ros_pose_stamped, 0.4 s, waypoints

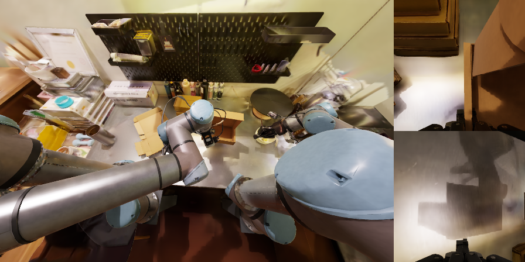R 402 -327 139, -1 59 -81, 8 80 59, 0. L 381 -1 182, 26 -2 -97, -9 -100 -1, 8. Camera 76 1 748, 49 5 -87, 7 -100 -2
right_pose: {position: {x: 0.4025, y: -0.3268, z: 0.1387}, orientation: {x: -0.037, y: -0.950, z: -0.310, w: 0.017}}
right_gripper: {position: 0.0001}
left_pose: {position: {x: 0.3813, y: -0.0014, z: 0.1824}, orientation: {x: 0.990, y: -0.046, z: 0.129, w: 0.002}}
left_gripper: {position: 0.0085}

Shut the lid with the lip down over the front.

right_pose: {position: {x: 0.4026, y: -0.3269, z: 0.1389}, orientation: {x: -0.037, y: -0.950, z: -0.311, w: 0.017}}
right_gripper: {position: 0.0000}
left_pose: {position: {x: 0.5290, y: 0.1242, z: 0.2496}, orientation: {x: 0.991, y: -0.046, z: 0.129, w: 0.003}}
left_gripper: {position: 0.0002}
